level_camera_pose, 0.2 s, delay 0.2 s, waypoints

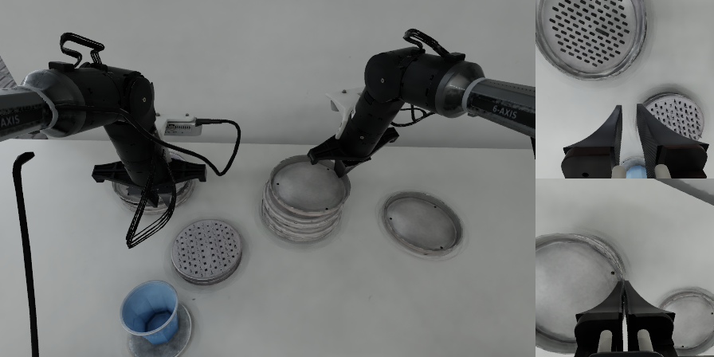R 148 400 425, -9 97 23, 92 -1 39, 2. L -167 408 350, -1 99 15, 100 0 6, 16. Camera 496, 2 71 70, 100 -3 0
R537600356491597523592499539002 L458602337499599515600500506016

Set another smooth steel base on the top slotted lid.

R535597356489597523591500542000 L458602338499599516600500506016
